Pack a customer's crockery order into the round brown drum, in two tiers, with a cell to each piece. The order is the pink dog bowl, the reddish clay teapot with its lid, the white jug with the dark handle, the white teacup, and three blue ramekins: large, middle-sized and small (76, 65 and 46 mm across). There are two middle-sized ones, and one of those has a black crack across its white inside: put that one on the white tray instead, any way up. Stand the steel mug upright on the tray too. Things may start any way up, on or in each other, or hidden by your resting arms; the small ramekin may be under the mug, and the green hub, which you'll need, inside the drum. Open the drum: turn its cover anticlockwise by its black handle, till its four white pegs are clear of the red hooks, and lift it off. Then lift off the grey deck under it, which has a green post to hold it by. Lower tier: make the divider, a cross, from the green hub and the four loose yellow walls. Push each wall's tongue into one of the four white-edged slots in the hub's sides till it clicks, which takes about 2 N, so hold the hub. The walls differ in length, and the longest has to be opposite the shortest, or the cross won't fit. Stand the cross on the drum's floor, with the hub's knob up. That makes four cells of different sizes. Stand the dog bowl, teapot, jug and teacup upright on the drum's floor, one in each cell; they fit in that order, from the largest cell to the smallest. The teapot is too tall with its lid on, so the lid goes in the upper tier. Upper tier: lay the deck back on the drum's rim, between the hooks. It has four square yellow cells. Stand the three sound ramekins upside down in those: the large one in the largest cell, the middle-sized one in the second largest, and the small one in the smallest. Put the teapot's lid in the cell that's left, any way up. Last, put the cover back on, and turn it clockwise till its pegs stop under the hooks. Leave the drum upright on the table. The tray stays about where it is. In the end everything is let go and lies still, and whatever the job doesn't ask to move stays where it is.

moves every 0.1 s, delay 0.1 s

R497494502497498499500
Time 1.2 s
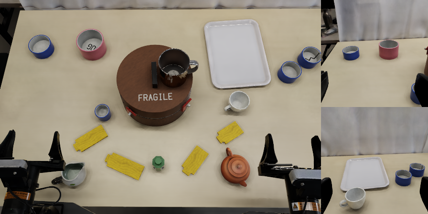C568 R577655293505510599600501495100 L425662297497517599599510502100

R493488504494496498500
R485474511487492497500
R479463518483489494500
R471459527480485492500
R467460534478483491500
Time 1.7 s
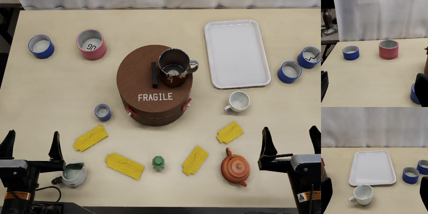C568 R572647297496525597600499504100 L425662297497517599599510502100

R461468541478482490500
R457473544478480490500
R450483547478479490500
R445490549479478490500
R440500548480477490500
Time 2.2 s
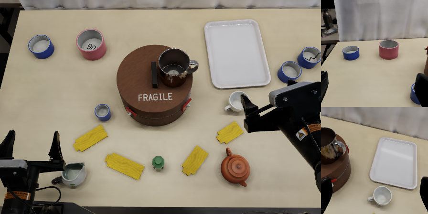C568 R556635314478555581595492531100 L425662297497517599599510502100

R439507547481477490500
R436517542481477491500
R435522538482477491500
R436529531484477492500
R437533526485477492500
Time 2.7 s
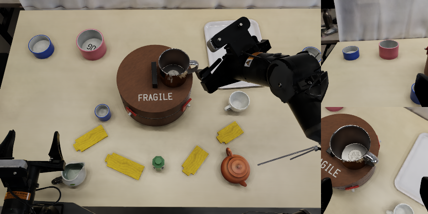C568 R531641334465578552579495560100 L425662297497517599599510502100

R450529517488482494500
R462523510491486496500
R479512503495492498500
R490503501499496499500
R495498499
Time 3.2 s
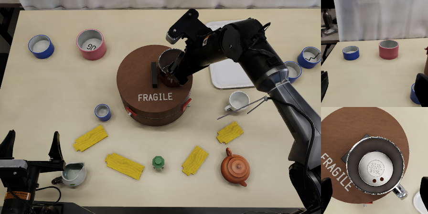C568 R516652341462587533566500575100 L425662297497517599599510502100

R497497500
R497497500
R498497500
R498498500
hold
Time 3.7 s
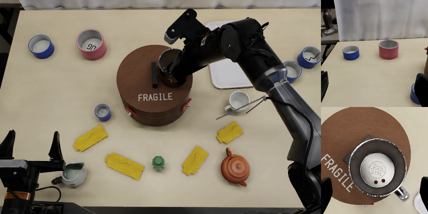C568 R515651341462586533565500576100 L425662297497517599599510502100

hold
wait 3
R500505502
R499508503
R496517505
R493524507500502500500
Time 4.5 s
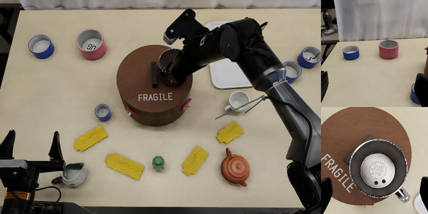C568 R514652341462587532565500576100 L425662297497517599599510502100

R491529509
R490530509
R491526509
R491522508
R494515506
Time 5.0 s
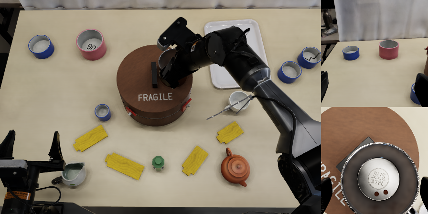C568 R511662344463587532565500576100 L425662297497517599599510502100

R496510505
R499506503
R500504502
R500503501
R500503501
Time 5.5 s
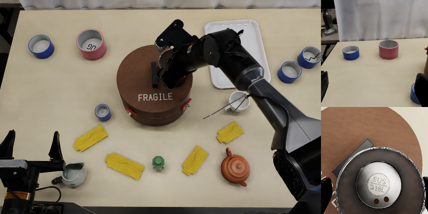C568 R509665345463587532565499576100 L425662297497517599599510502100

R500503501
R500502501
hold
hold
R500501500500500500470
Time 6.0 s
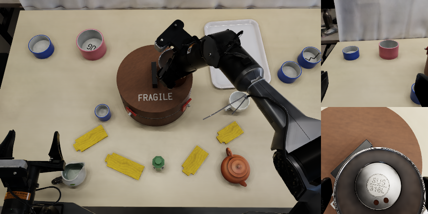C568 R509665345462587533566500575100 L425662297497517599599510502100

R500500500500500500470
R500500500500500500483
R500500500500500500491
R500500500500500500491
R500500500500500500491
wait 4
R500497500
R501494500
R501487500
R501480499
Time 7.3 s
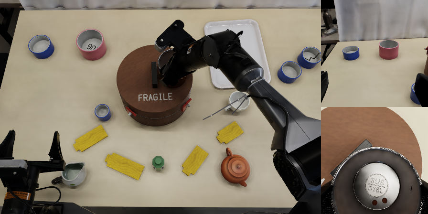C568 R509665345463587533566500575079 L425662297497517599599510502100

R501473500
R501469500
R503467502
R504467504501501500490
R512476516503504501490
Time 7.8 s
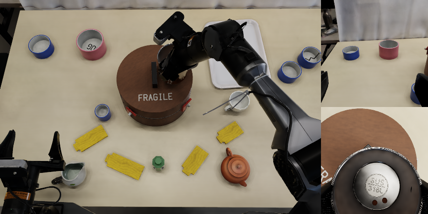C568 R509657345463587532565500576079 L425662297497517599599510502100

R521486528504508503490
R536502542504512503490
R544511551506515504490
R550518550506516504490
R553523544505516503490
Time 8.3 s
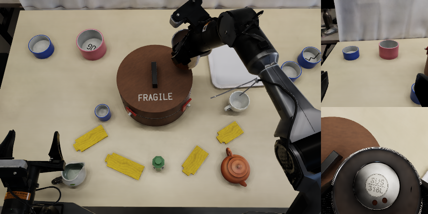C568 R520658357466585540575499566079 L425662297497517599599510502100

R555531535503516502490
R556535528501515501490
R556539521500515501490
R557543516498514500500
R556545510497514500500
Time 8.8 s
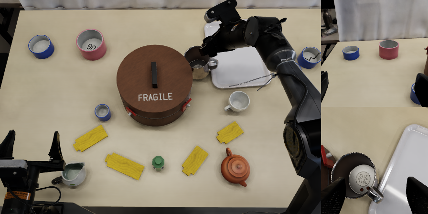C568 R543673369475584548588499548069 L425662297497517599599510502100

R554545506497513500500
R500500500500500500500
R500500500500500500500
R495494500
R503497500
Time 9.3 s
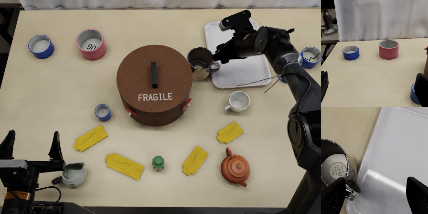C568 R552683369480586547591499541069 L425662297497517599599510502100

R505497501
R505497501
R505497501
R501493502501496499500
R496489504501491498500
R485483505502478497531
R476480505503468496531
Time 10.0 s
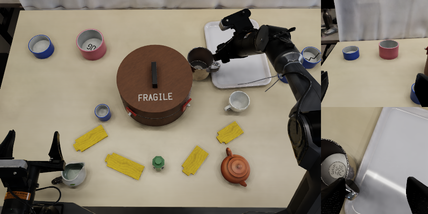C568 R552682370479586546589498545075 L425662297497517599599510502100

R470486499502460496518
R468493493501457497500
R469503485500456498500
R471510479499456500500
R477510480498465501500
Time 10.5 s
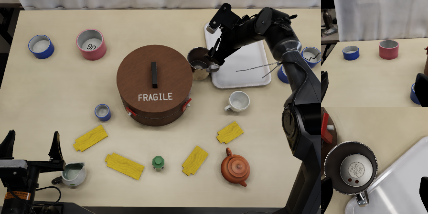C568 R541679369461586532553493584099 L425662297497517599599510502100

R482508484498473502500
R490502491499485502500
R494499495500492502500
R496497498500496502500
R497496499
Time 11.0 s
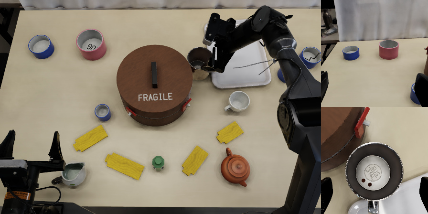C568 R537682365453586520528494596099 L425662297497517599599510502100

R498497499
R498497499
R498498499
R499499499
hold
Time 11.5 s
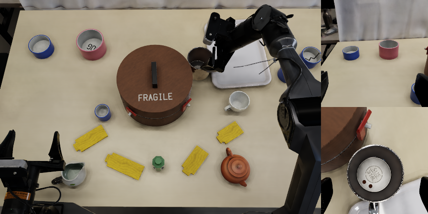C568 R536681365452586519527494596099 L425662297497517599599510502100

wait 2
R499504500
R497507501499500500500
R496517502497500499500
R496525502496501499500
R492529502496500499500
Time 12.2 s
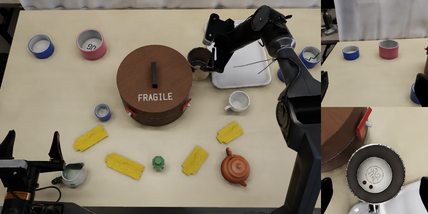C568 R536684365451586517527496596099 L425662297497517599599510502100

R490529503497500499500
R487524503
R486520504
R489512505
R491507504
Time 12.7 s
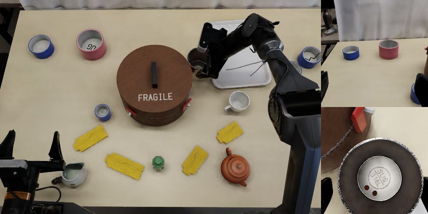C568 R533695365452587512526501597099 L425662297497517599599510502100

R494503503
R495501503
R496500503
R496500502
R496500502
R496500502
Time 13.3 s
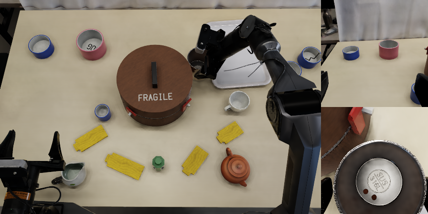C568 R533696366452587512526501597099 L425662297497517599599510502100

R497500501
R498500500
hold
hold
hold
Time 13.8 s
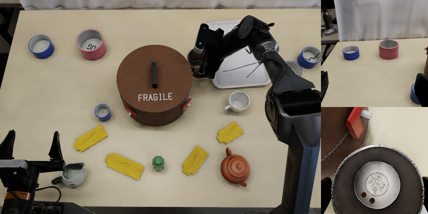C568 R532696366452587514526499597099 L425662297497517599599510502100

R500500499500500500471
R500500499500500500471
R500500499500500500483
R500500500500500500491
R500500499500500500491
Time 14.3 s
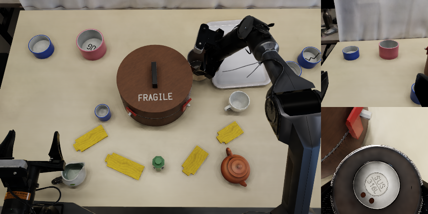C568 R532696366452587514527499596079 L425662297497517599599510502100

R500500499500500500491
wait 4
R500496500
R501493500
R501486500
R501480501
R501472502
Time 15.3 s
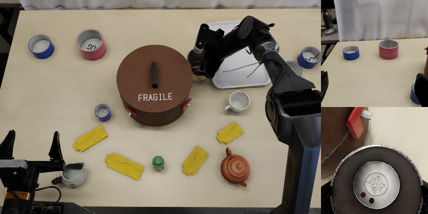C568 R532696366452587513527500596079 L425662297497517599599510502100

R501466503
R510469505501504499490
R519473507501509499490
R539486511501519500490
R557496514501527500490
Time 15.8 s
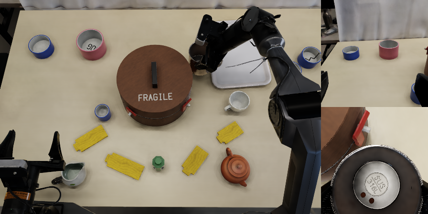C568 R533687366453587515532501595079 L425662297497517599599510502100

R570505514501533500490
R574508514502535500490
R560505510503528500490
R545502507503522500490
R525498505503512500490
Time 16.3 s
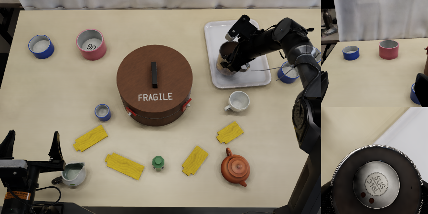C568 R557690368463587531566502575079 L425662297497517599599510502100

R512495505502507500490
R506494505502503500490
R505494505502502500490
R505494505
R505494505
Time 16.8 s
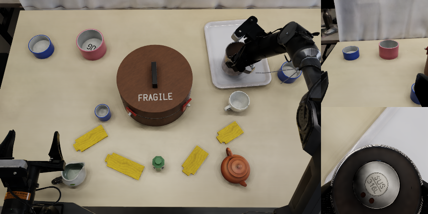C568 R561691368465587534571502570079 L425662297497517599599510502100

R504494504
R503495504
R502496503
R501498503
R501498502
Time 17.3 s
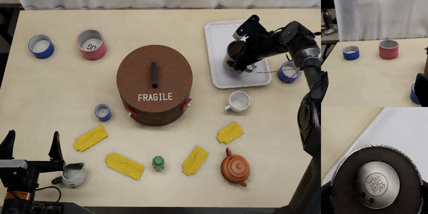C568 R562690369465587535572500570079 L425662297497517599599510502100

hold
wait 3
R499503500
R498506500
R498510500
R497513500
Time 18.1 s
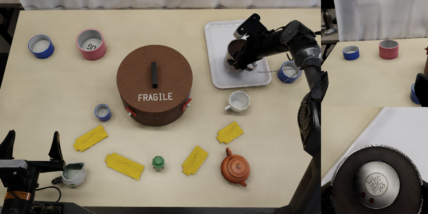C568 R562689370466587537572499569079 L425662297497517599599510502100

R496516498
R496516496
R496517495
R496517495
R496517495
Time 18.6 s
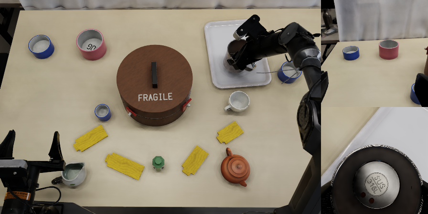C568 R562691371466586538573499568079 L425662297497517599599510502100

R496515495
R496514495
R496512495
R496510495
R495510495
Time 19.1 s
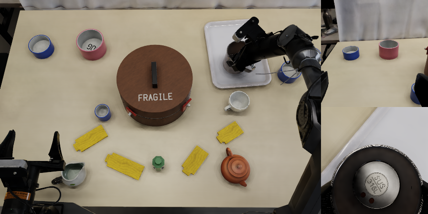C568 R562693371466586538573499568079 L425662297497517599599510502100

R495510495
R496508496
R498505497
R498502499
R498501499
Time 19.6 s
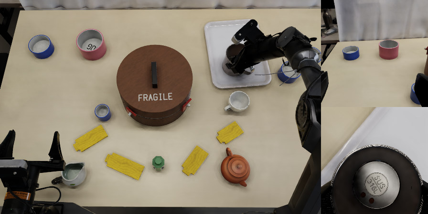C568 R562695370466587536573500569079 L425662297497517599599510502100

hold
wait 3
R499501499500499500521
R500501499500499500521
R500500499500500500514
hold
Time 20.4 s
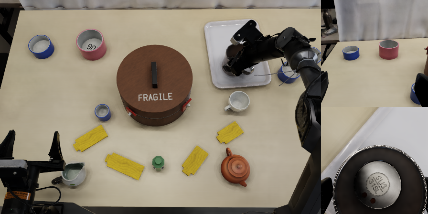C568 R561696369465587536572500570099 L425662297497517599599510502100

hold
R502499501
R504494499
R507489497
R510479492
R514471488
R512466485499500499500
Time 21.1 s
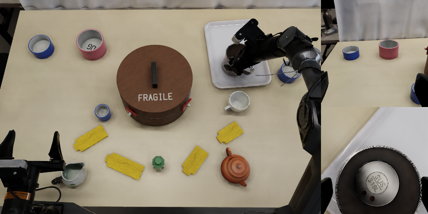C568 R562692369466586538572499569099 L425662297497517599599510502100

R507466484
R486468486495503498460
R467469489493506498460
R446472489492510497460
R433474486492513497477
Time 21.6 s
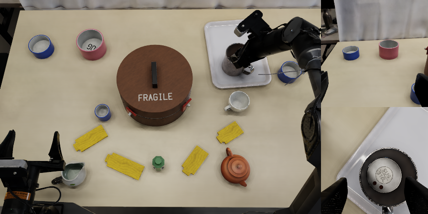C568 R558680365469588535575501566059 L425662297497517599599510502100

R430477482493517496489
R432479479494519495500
R435478476497522496500
R437476475500524496500
R440473472504525498500
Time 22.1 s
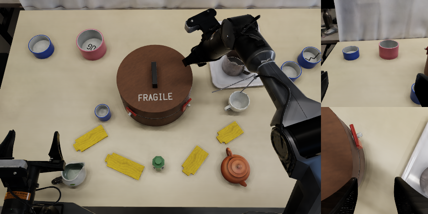C568 R527673356481593532588502548042 L425662297497517599599510502100

R441471471507526500500
R446473466510526502500
R450476463511527503500
R464482469510522503500
R477487476508517503500
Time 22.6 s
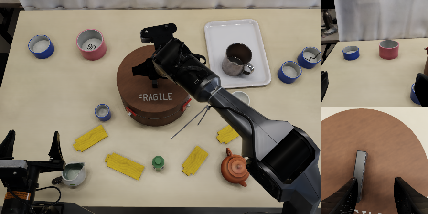C568 R501665342493590544599499517042 L425662297497517599599510502100

R492490489505511501500
R502492498503507500500
R506494502502503499500
R506494503
R505494503
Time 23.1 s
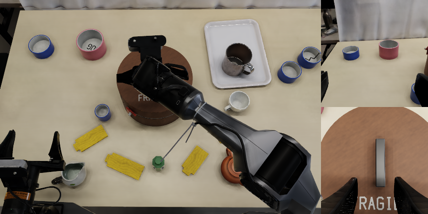C568 R496664337496587548600501506042 L425662297497517599599510502100

R505495503
R504496503
R504498502
R503499501
R502499501
